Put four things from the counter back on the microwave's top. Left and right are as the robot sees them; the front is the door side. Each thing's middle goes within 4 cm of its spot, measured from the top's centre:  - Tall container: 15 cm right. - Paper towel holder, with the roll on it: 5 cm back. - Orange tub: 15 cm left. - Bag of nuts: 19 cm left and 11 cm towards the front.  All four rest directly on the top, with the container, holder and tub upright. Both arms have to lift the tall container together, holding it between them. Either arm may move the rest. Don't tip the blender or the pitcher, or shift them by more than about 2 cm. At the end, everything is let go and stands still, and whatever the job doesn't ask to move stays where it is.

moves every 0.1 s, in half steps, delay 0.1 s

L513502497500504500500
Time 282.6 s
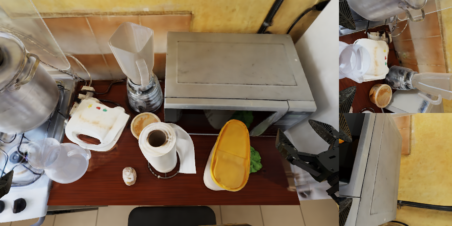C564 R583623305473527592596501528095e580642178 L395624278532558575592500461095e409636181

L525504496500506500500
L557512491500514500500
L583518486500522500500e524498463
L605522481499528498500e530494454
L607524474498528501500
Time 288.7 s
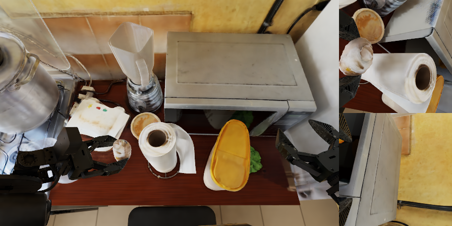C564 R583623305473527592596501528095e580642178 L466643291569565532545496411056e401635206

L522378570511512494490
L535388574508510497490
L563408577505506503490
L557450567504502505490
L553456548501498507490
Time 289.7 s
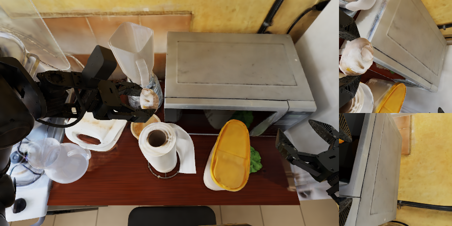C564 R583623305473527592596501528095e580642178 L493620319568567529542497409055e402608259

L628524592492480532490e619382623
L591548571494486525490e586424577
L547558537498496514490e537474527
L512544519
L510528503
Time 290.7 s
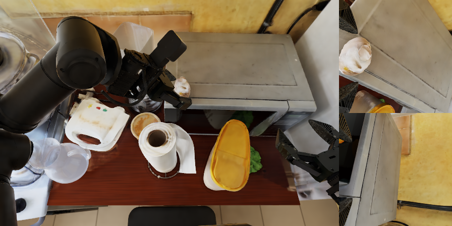C564 R583623305473527592596501528095e580642178 L513630332556576531549499413089e414591275

L496504501
hold
hold
hold
hold
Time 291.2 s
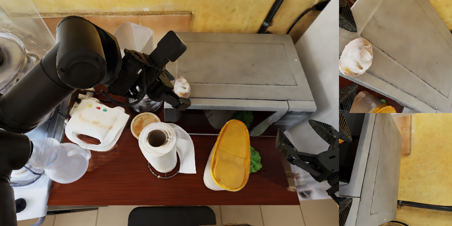C564 R583623305473527592596501528095e580642178 L512631332555577532550500413089e414591275

hold
R500500497500500500460 L496484498
R500500497499498498460 L492468496
R499502493496496498460e529482482 L475430491
R499502488495494497460e540474476 L465400484e468428492
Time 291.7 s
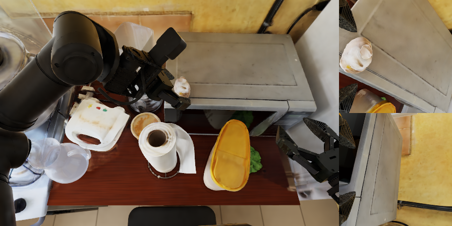C564 R582622304471528592595501530061e582641177 L511625329555578530549498413089e411588273

R505508481492494493460 L446414464506500495461e434440468
R504506479492492493460 L426450438508500497461
R502506473489488493462 L419492416505502496466
R502506470488486491475e551458475 L424508410505504493482
R504506469488486491490e556452471 L423520402503506495495
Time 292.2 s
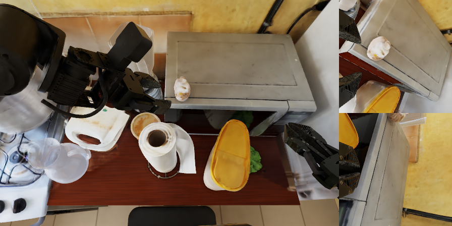C564 R582623298464536586592499539000e591635174 L494614313560573532547499412051e393580257

R507512464486486488500 L423520402505506493500e404500362
R504510463486486488500 L426530406505504493500e408482331
R503510465485486491500 L426542403503506495500
R501508466485484491500 L439566406502510493471
R503508465487484490500e541448481 L448590411502510493471
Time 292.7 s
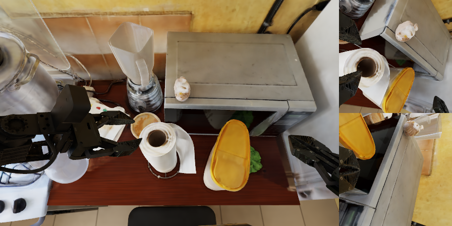C564 R582626289457549576586497551000e602625169 L477620290569565532540502408044e374576221

R503508465487486490500e537446479 L470618417497512492478
R503512462484486490500 L487628429494514489491
R502510463484484490500 L506630442493514488500
R503508465485484491500 L511632459493512488500
R502508468487486490500 L520628464496516488500
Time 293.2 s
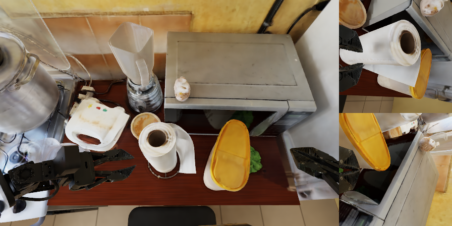C564 R582627280451561562578498563000e610614166 L475649277578558523527502404021e373571205

R504508469488486491500 L518628465497516490500
R501506472489488493500e519456488 L518622471497512490500
R504506476489490493500e517458489 L516618478497508492500
R502506480492492493500 L513598487498504497500
R502504486493494495500 L511578491
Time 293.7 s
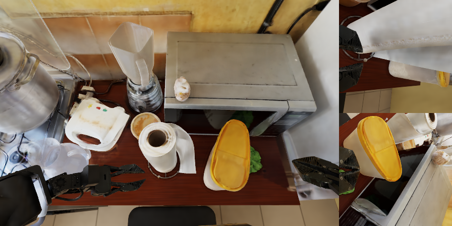C564 R583629273449569552571499570000e614605164 L479678272584552515517501402021e373589217

R500502490496496498500 L508550497
R499502493 L505532496
R502502496 L502514499e505518496
Re503486495 L503506498e502512493
Re505486496
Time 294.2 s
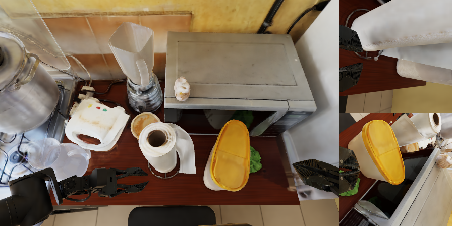C564 R582629272449570550570499572000e614603163 L480685272584552515518500402021e375596219

L502500496
hold
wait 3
L511508501
L522514503
L541522506500498497500
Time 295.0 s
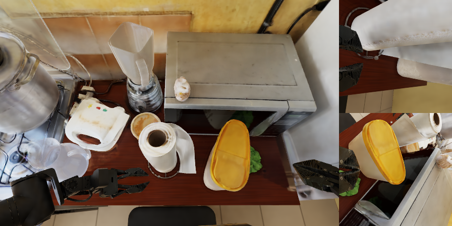C564 R583629272449570550570500572000e614602162 L482687271584553515517500401021e376599220

L550530509
L551530503
L547526504
L531518504
L520510502
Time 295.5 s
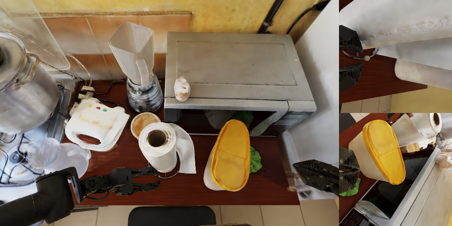C564 R583629272449570550570500572000e614602162 L493693273584552515518500402021e380608223

L508506504500498500478
L504502502500498500479
L502500499500500500486
L502500499500500500493
L502496499500500500493
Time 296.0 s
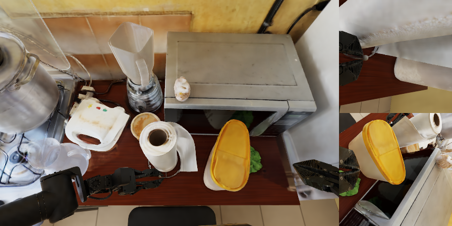C564 R583629272449570550570500572000e614602162 L494694274584552516519500402008e381609224

L502490499500500500493
L500474500
L502458503
L503444508
L503436508
